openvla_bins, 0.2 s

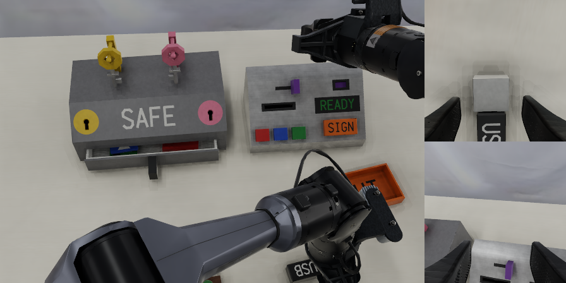R 159 -153 672, -30 -35 89, 95 -9 29, 49. L 174 178 714, 18 50 85, 25 81 -53, 53. Camera 729, 0 -55 -84

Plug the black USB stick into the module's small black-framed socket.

128 128 128 128 128 128 127 129 130 131 128 128 128 138
